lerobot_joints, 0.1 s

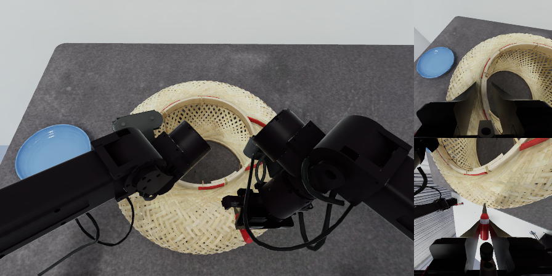R joints 44 77 79 -78 -26 38, 135 -68 219, -15 46 -87, 12 -87 -48, 17. L joints -51 89 77 -57 -42 -61, 301 109 189, 67 22 -71, 30 -96 -1, 30. Camera 0 0 700, 54 -1 -84, -1 -100 1
{"right_j1.pos": 43.6, "right_j2.pos": 77.4, "right_j3.pos": 78.6, "right_j4.pos": -77.6, "right_j5.pos": -25.8, "right_j6.pos": 37.5, "right_grip.pos": 19, "left_j1.pos": -51.3, "left_j2.pos": 89.4, "left_j3.pos": 77.0, "left_j4.pos": -57.4, "left_j5.pos": -42.1, "left_j6.pos": -60.8, "left_grip.pos": 33}

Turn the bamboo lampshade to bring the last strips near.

{"right_j1.pos": 43.6, "right_j2.pos": 77.4, "right_j3.pos": 78.6, "right_j4.pos": -77.6, "right_j5.pos": -25.8, "right_j6.pos": 37.5, "right_grip.pos": 0, "left_j1.pos": -51.3, "left_j2.pos": 89.4, "left_j3.pos": 77.0, "left_j4.pos": -57.3, "left_j5.pos": -42.1, "left_j6.pos": -60.9, "left_grip.pos": 34}
